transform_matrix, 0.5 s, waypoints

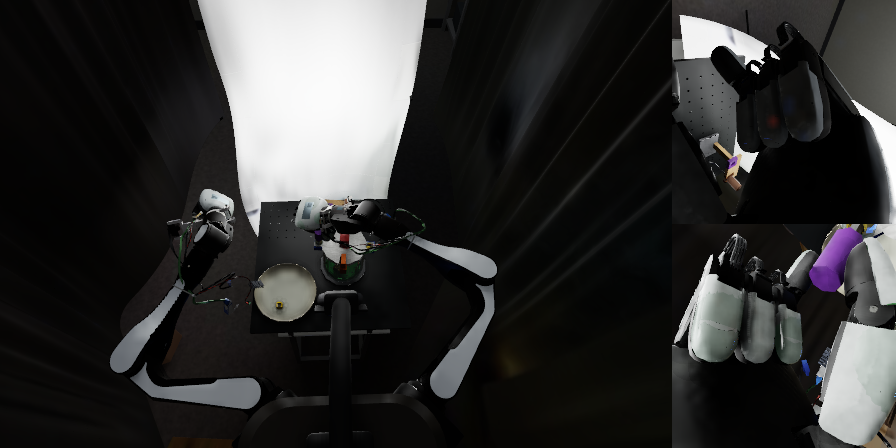R 460 52 197, -22 14 -97, -52 -86 0, 21, tips 39 95 68, 43 51 75, 23 76 1, 39 72 -12, 53 71 -25. L 473 365 217, 0 0 -100, 100 0 0, 28, tips 33 -100 76, 36 -50 82, 15 -76 10, 30 -76 -4, 44 -76 -15. Camera -127 35 1157, 54 -3 -84, -4 -100 1
right matrix: 0.827 -0.516 -0.222 0.460 -0.498 -0.857 0.135 0.052 -0.260 -0.001 -0.966 0.197; gripper: 0.021; thumb: 0.039 0.095 0.068; index: 0.043 0.051 0.075; middle: 0.023 0.076 0.001; ring: 0.039 0.072 -0.012; little: 0.053 0.071 -0.025
left matrix: -0.003 1.000 0.002 0.473 1.000 0.003 -0.003 0.365 -0.003 0.002 -1.000 0.217; gripper: 0.028; thumb: 0.033 -0.100 0.076; index: 0.036 -0.050 0.082; middle: 0.015 -0.076 0.010; ring: 0.030 -0.076 -0.004; little: 0.044 -0.076 -0.015

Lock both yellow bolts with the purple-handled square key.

right matrix: 0.704 -0.688 -0.175 0.460 -0.666 -0.725 0.173 0.051 -0.246 -0.005 -0.969 0.196; gripper: 0.000
left matrix: 0.011 1.000 0.005 0.473 1.000 -0.011 0.001 0.361 0.001 0.005 -1.000 0.218; gripper: 0.033; ring: 0.031 -0.076 -0.004
